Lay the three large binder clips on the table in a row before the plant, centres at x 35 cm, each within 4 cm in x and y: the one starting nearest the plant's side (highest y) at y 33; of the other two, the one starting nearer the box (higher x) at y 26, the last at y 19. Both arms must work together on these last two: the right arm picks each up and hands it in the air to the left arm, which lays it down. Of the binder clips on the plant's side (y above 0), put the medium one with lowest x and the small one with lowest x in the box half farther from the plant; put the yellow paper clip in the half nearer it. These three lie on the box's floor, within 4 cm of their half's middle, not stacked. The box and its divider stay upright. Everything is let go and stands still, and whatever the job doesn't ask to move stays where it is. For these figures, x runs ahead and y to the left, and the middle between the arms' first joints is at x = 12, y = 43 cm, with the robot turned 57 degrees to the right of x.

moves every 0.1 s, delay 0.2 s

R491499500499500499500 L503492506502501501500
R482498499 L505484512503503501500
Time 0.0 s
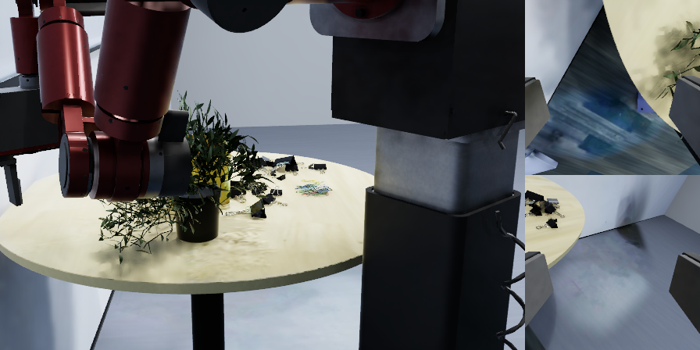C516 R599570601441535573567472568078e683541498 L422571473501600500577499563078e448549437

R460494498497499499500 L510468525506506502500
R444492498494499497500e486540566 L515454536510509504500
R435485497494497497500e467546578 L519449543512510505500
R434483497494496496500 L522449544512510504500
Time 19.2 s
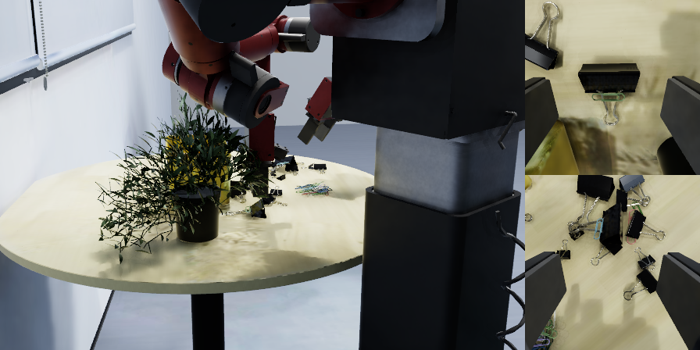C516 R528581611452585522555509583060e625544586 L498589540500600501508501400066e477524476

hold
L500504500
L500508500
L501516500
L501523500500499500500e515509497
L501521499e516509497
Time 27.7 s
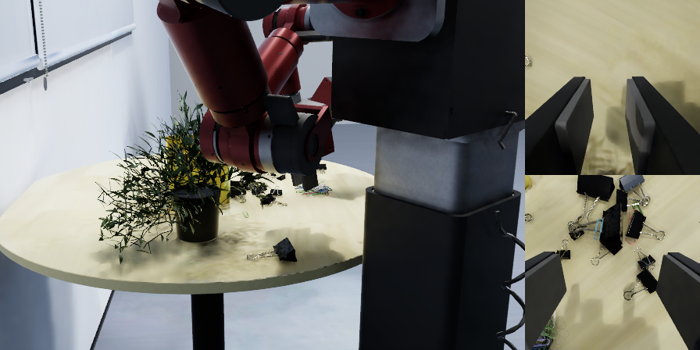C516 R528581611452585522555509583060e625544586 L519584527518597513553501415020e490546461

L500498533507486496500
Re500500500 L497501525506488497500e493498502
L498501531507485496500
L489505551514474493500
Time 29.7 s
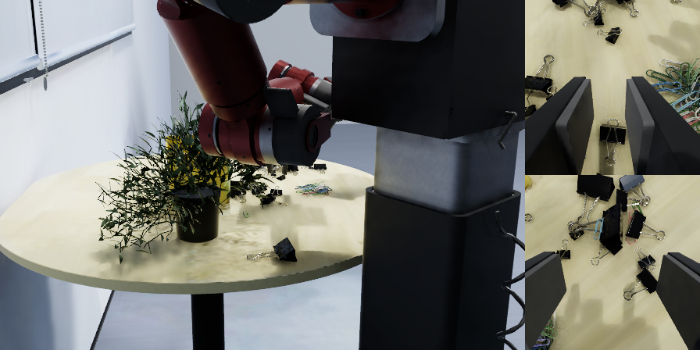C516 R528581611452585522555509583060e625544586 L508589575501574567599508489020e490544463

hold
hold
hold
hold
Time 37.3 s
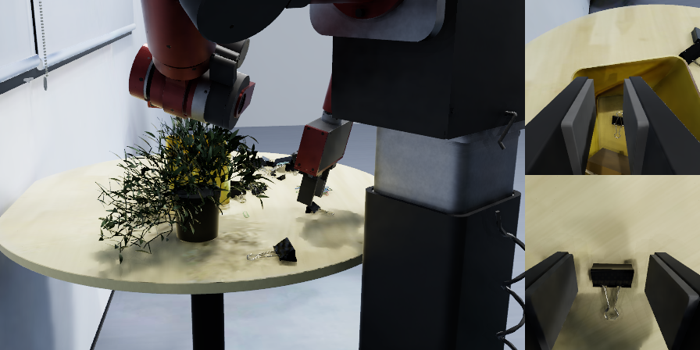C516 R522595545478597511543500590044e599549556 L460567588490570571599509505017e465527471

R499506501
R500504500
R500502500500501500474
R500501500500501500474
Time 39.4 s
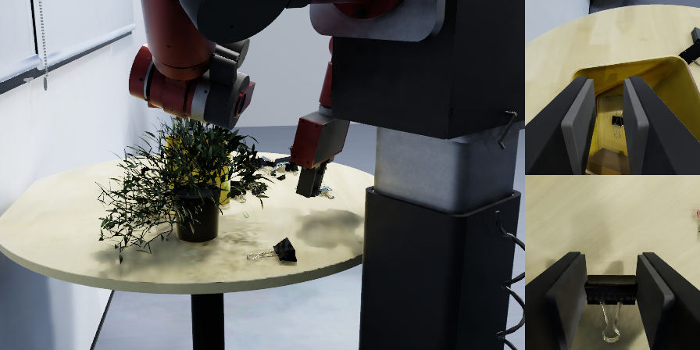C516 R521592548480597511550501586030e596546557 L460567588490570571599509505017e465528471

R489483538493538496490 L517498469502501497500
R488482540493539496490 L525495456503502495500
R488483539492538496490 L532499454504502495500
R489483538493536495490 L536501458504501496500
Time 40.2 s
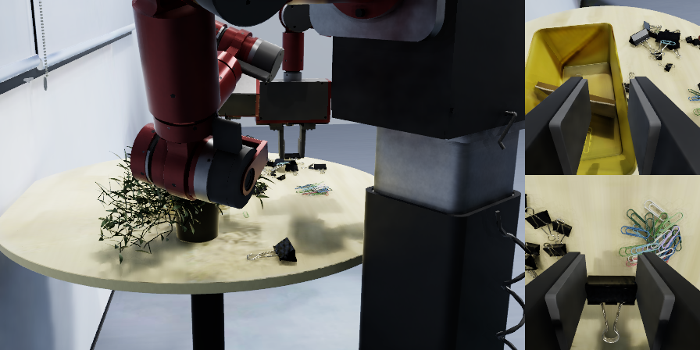C516 R515582575500600501600500508030e580526562 L479564565497564577600502503023e469551452

L560520495505501499500
L556519496505501500500e551508481
L540514497503500500500e547504484
L527510497501500498500
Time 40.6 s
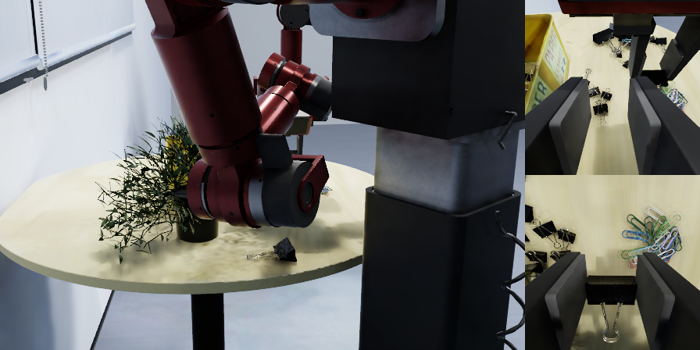C516 R514581577499600500600501502030e579524563 L505571561498555584600501502023e489559443

L513504499
L503502499e507500497
Le505500498
hold
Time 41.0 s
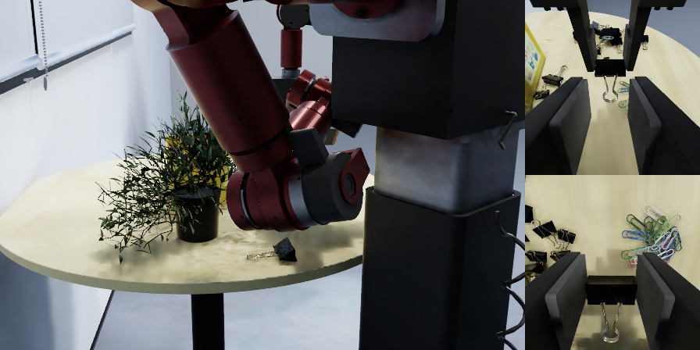C516 R514581577500600500600500502030e579524563 L515574560499553585600500501023e500560439

hold
hold
L500504503
L500507507499500501500
L499511513
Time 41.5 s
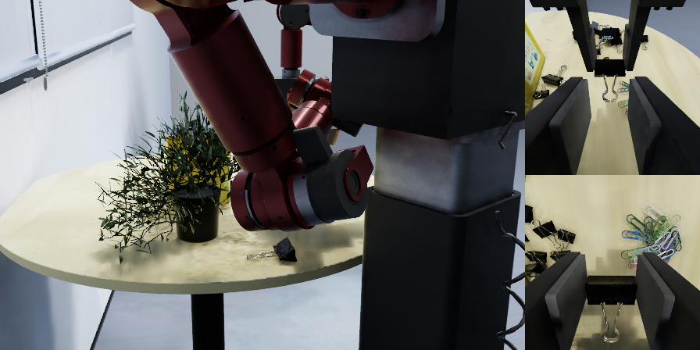C516 R514581577500600500600500502030e579524563 L515575561499553585600500501023e502560439

L499512517499499501500e509492512
L499508512e510493508
L501504506
L500502502500500500483
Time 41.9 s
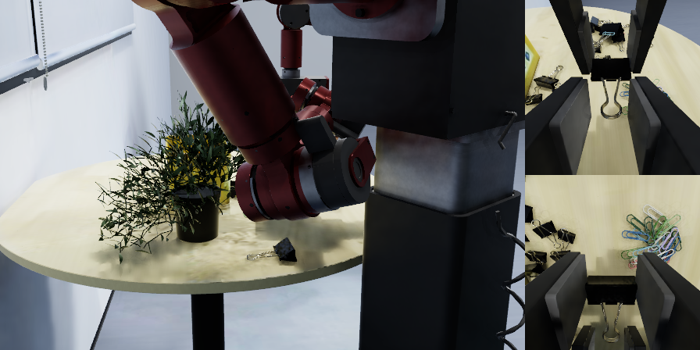C516 R514581577500600500600500502030e579524563 L515579566498554584600501502023e503558442

L500500501500500500483
L500500500500500500493
L500500500500500500493
L500500500500500500493
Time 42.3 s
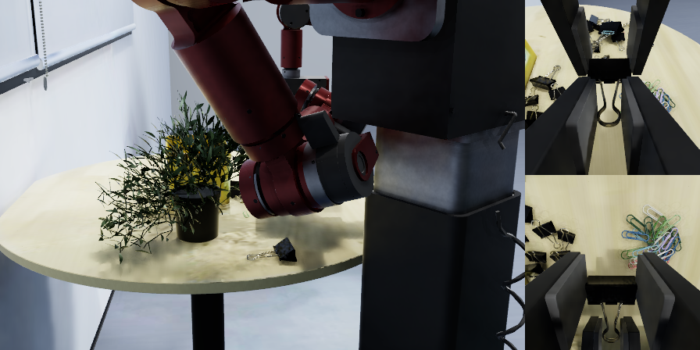C516 R514581577500600500600500502030e579524563 L515580567498554584600501502015e504557443

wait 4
R500500500500500500516
R500500500500500500516
R500500500500500500506
hold
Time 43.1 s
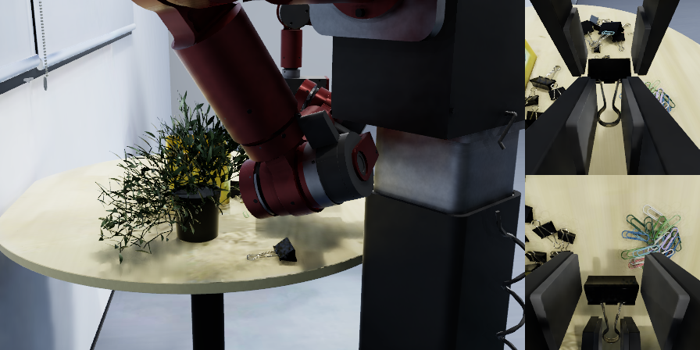C516 R514581577500600500600500502042e579524563 L515580567498554584600501502015e504557443

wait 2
R500500509
R500500517
R500500531503497501487
R500500541506493502487
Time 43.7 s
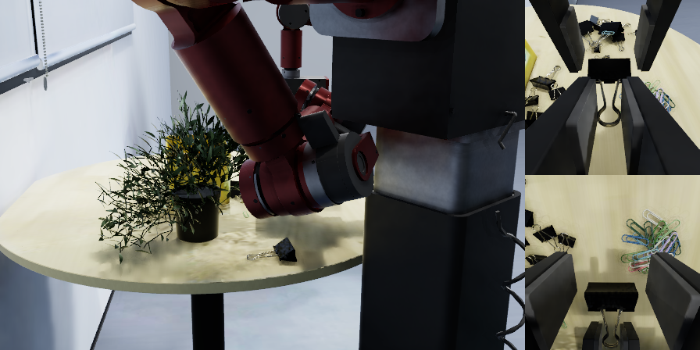C516 R514581578500600500600500502046e579524563 L515580567498554584600501502015e504557443

R503501536513484505495 L493494501
R504503527519475507500 L486489502
R506507523521473508500 L472477505
R506506525521473508500 L460467506500500499490
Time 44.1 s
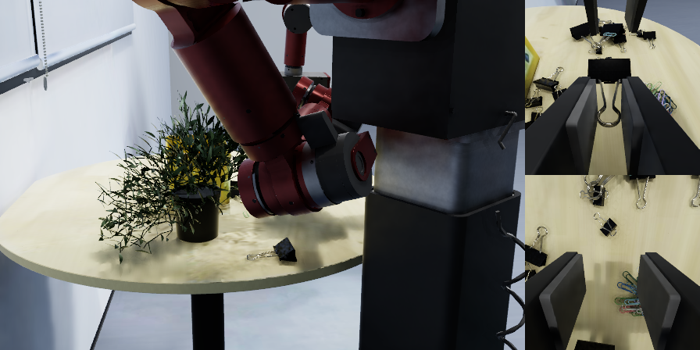C516 R514581594492599514597505522033e584526569 L513578567498554584600501502015e503557444

R506507528521472508500 L453467511496498497490
R506507531522472508500e548531511 L450472516492496496490
R506506532521474507500e549525511 L449478523488494494490
R505506531520475507500 L448485527483491493490e459448552
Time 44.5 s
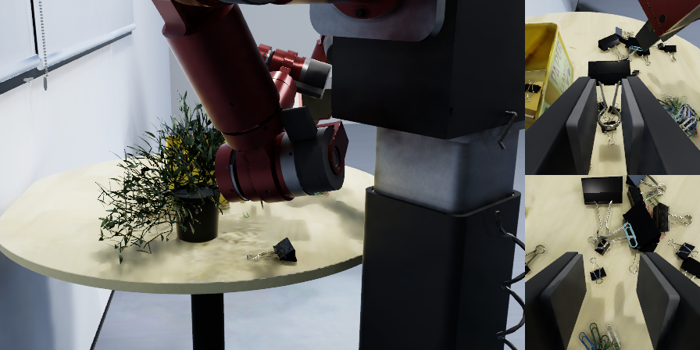C516 R514582603471589535581504558033e599540574 L499569569498558581600499503014e496555450

R505505524514483505500 L455493527484492493490e456443546
R506505516508490502500 L457501524487493496490
R502502507504495501500 L471516518491495497490
R503501503 L484525513494497498490e484467515
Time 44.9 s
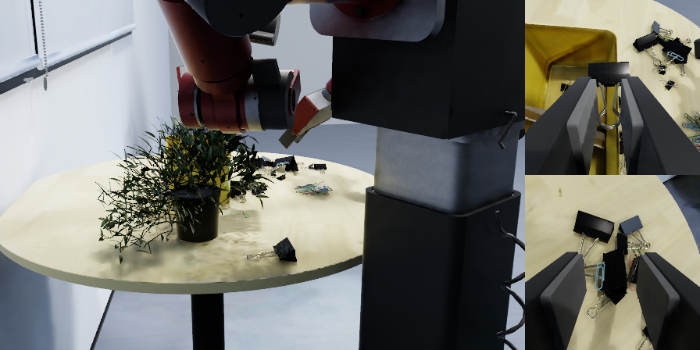C516 R516583615448573544557491582033e618548579 L479565579498576565598490515014e481535469

L492535508497498499490e488481508
L493538506
L498532502
L500522500
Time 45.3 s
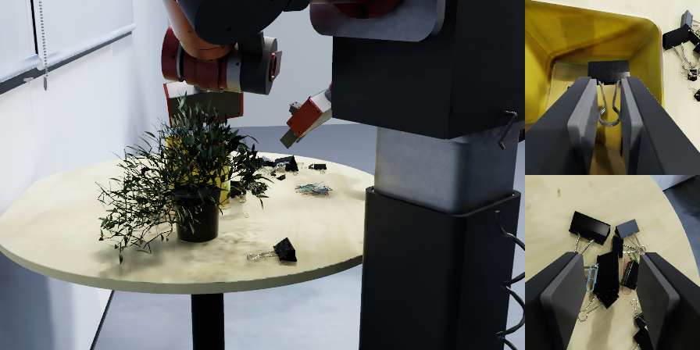C516 R516584617446571544553489584033e621548580 L471576586498581558597488521014e475521477

L500513500
L500506500
L500502500500500500514
L500500500500500500508
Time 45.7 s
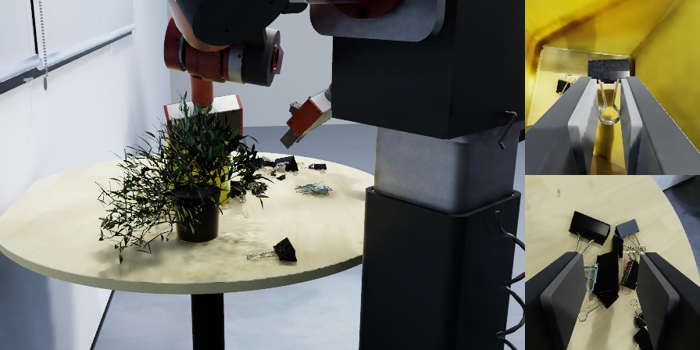C516 R516584617446571544553489584033e621548580 L470587586497582558597488521014e476517478

hold
hold
hold
hold
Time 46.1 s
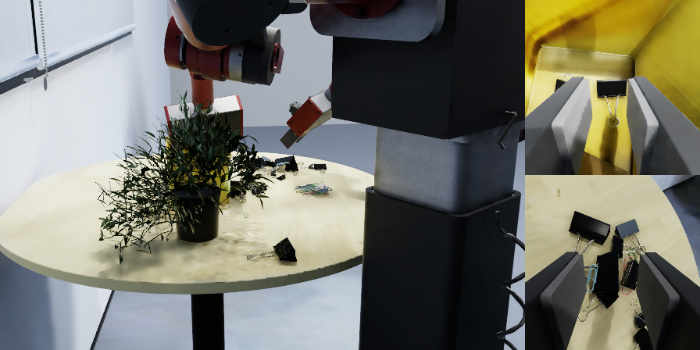C516 R516584617446571544553489584033e621548580 L471587586497582558597488521022e476517478

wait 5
R498504500 L500491498
R497508501 L500483497
R496515502 L500469494
R495520503 L501455491
R498518501500499499500 L501464494e487503496
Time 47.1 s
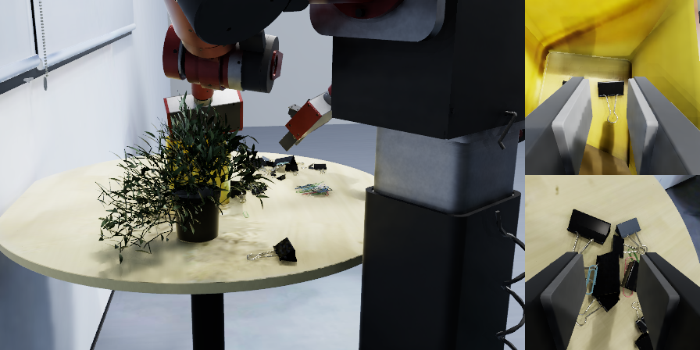C516 R515586617445571544553489584033e620548579 L471581585497582558597489521022e475521477

R500514499 L500476497e485497499
R502511498 L496488498
R504509497 L499497500
R503506498
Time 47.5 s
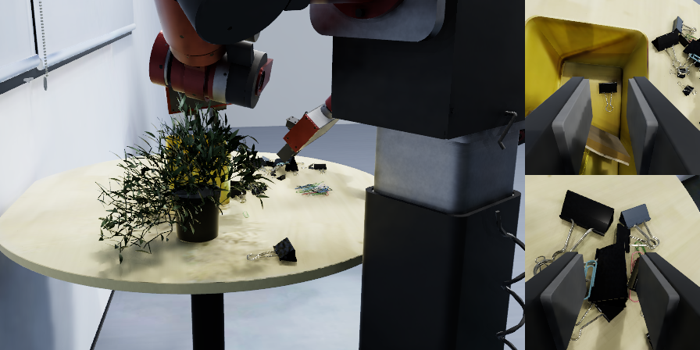C516 R514593618446572544552488585033e620549578 L471568583497582558597488521022e472523475

R502504499
R501502499500500500480 Le493497500
R501501500500500500480 Le493497500
R500500500500500500487 L498499500
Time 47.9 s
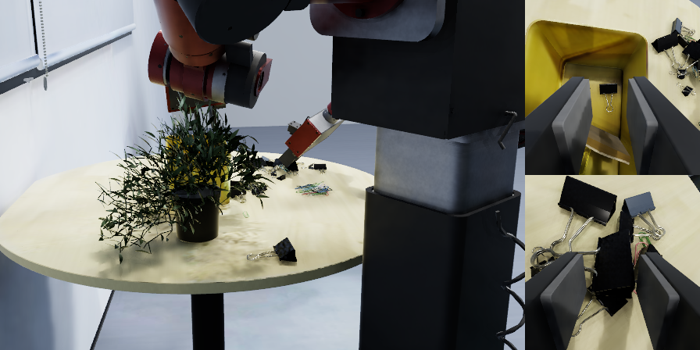C516 R515595617446572544552488585033e621550577 L471567583497582558597488521022e471523475

R500500500500500500487
R500500500500500500487
R500500500501500502490
R500499500503500505490
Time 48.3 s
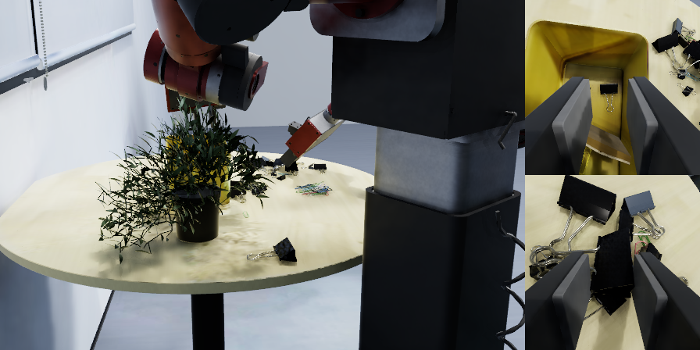C516 R516595617446572544552488585026e622550577 L471567583497582558597488521022e470522475

R501499499506501509490
R501498499508500512490
R502499499507500511490 Le492496500
R502498500506500510490 Le491496500
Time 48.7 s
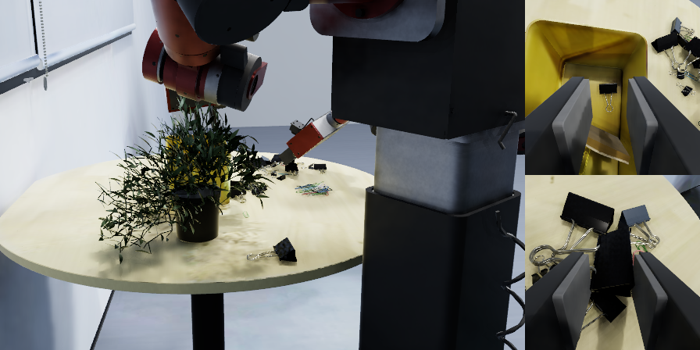C516 R515594617440564548553488584026e625553575 L471567583497582558597488521022e470522475

R500496500504500505490 L497500500
R500494501
R497487500
R498485500
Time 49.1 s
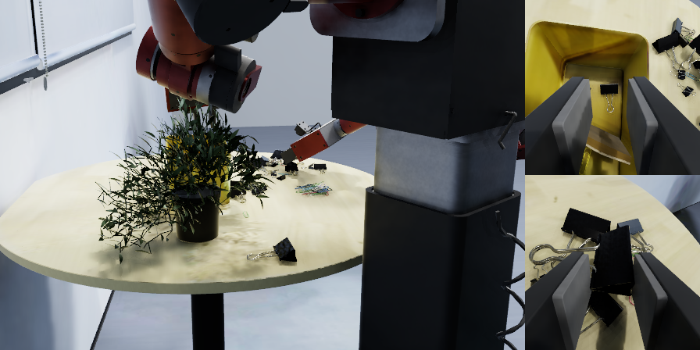C516 R515592617433552553555487582026e631556571 L470567583497581558597489521022e468521475

R499488500
R499491500
R499495500
R500498500
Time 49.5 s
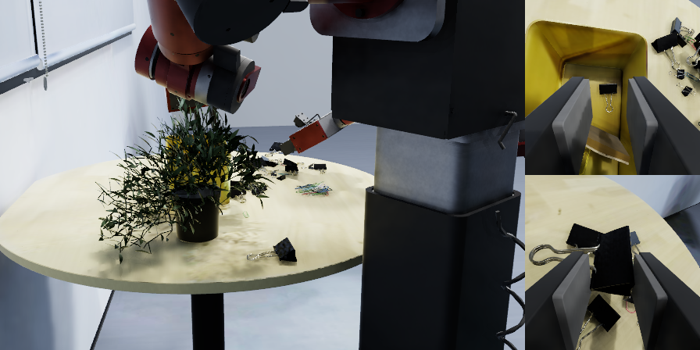C516 R515587617433552553555487582026e630555572 L471567583497582558597488521022e467521475

hold
hold
hold
R500498491500497501490 L500498496498497497520
R500498482501495500490 L500496493496493494520
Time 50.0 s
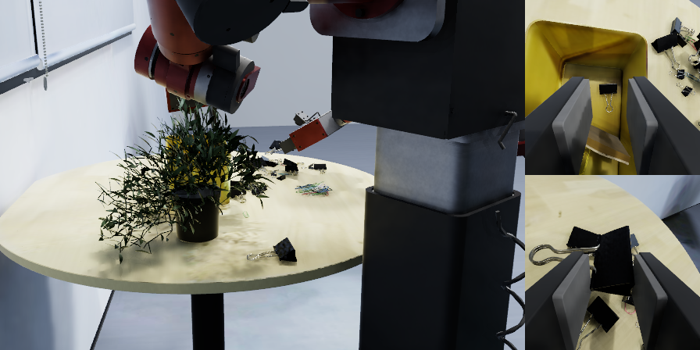C516 R515587617433552553555487582026e630555572 L471567583497582558597488521022e467521475

R502497464502491499490 L500490487492485486507
R502495448502488499490 L500485481488478480500
R503496441501486499490 L502483480488476480500
R503496438501485499490 L505485479488476480500e495480505
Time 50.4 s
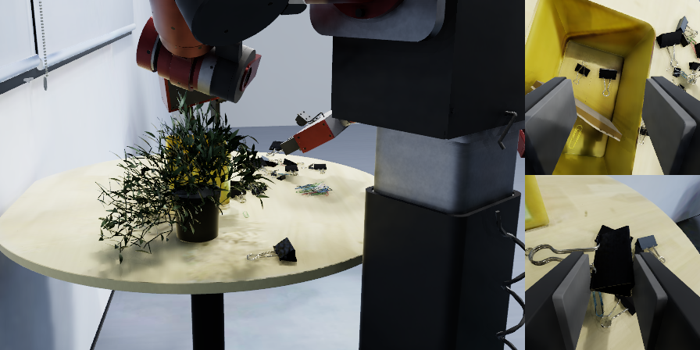C516 R515585606428551547546485587026e634556571 L470565577501587548589477540042e468518477

R504497439502485499490e512507485 L513493477489476483500e496495500
R504497438502485499490e509507484 L517499475490476487500
R504497437501485498490 L530510473491478490500
R504497437502485498490 L538516471492478494500
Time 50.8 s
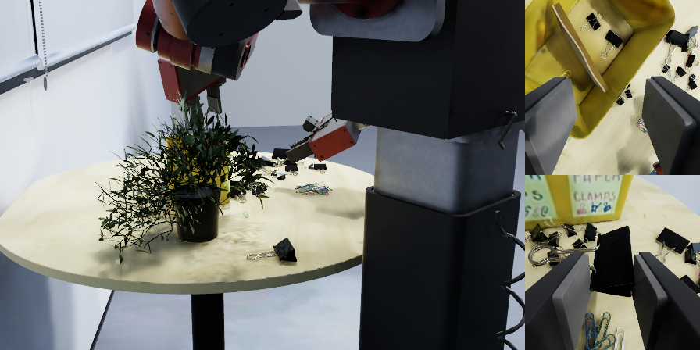C516 R516583580420551531526482595026e639559567 L474561567510593534558467574042e468513478

R504496440502485499490 L545521470492479496500
R505497442502485499490 L548523469492479497500e520528491
R504498459501490500490 L548522470493480497500e518523491
R502499474500494500490 L543523470493482498500
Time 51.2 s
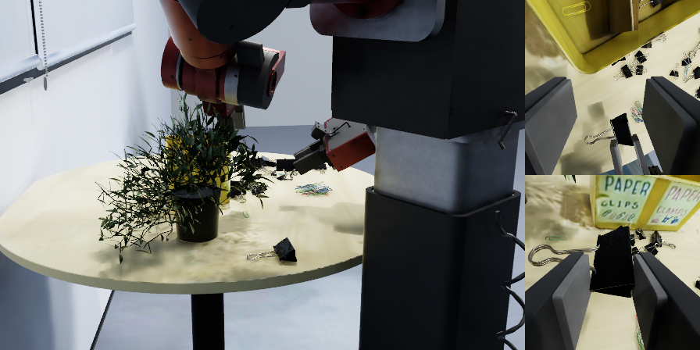C516 R517582557416553516506479598026e640560564 L487566556508596526530472591042e476524475

R501499487501497500490 L533516479495487498500
R500499496 L522510487497492499500
L510504494498496499500
Re498498505 L504501498
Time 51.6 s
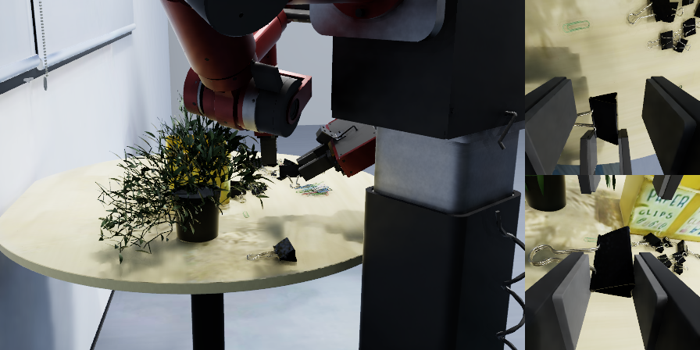C516 R518581544415553508495477597026e640560562 L505575544505598518501482598042e484533472

Re498498505
hold
hold
hold
